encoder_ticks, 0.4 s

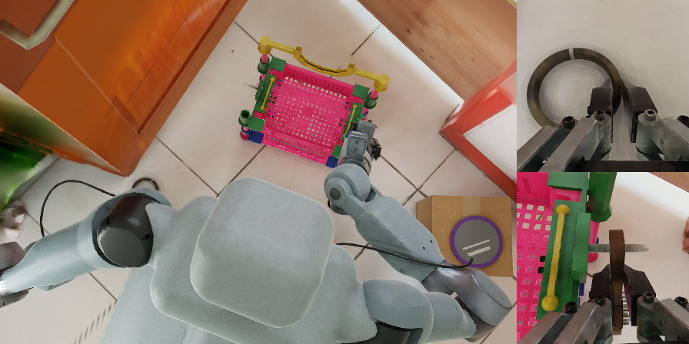R joints -43 51 -37 110 73 -25 68, 432 -130 205, 64 -7 -77, 12 -98 18, 10. L joints 110 -47 -7 -72 -28 -31 1, 88 344 10, 67 -25 -70, -34 -94 0, 10. Camera 1 -3 1792, 15 6 -99, 37 -93 0
1561,2630,1625,3302,2882,1769,2823,10,3298,1514,1973,1226,1725,1690,2055,10

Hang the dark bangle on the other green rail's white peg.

1564,2620,1624,3305,2883,1767,2802,0,3298,1514,1973,1226,1725,1690,2055,0
